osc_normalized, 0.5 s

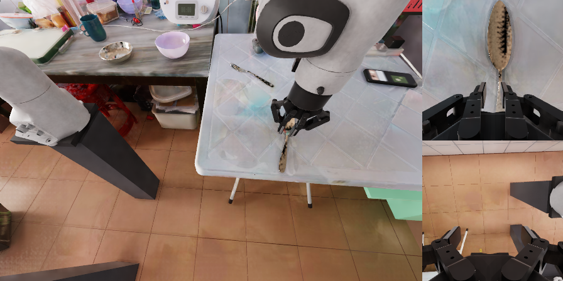R 321 -252 299, -5 1 -100, -100 4 5, 85. L 697 214 68, -2 -2 -100, 96 -28 -1, 22. Camera 521 -70 441, -7 54 -84, 100 7 -3

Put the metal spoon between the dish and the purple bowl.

[0.000, 0.000, 0.000, 0.000, 0.000, 0.000, -1.00, -0.002, -0.002, 0.005, 0.004, 0.001, 0.009, 0.48]
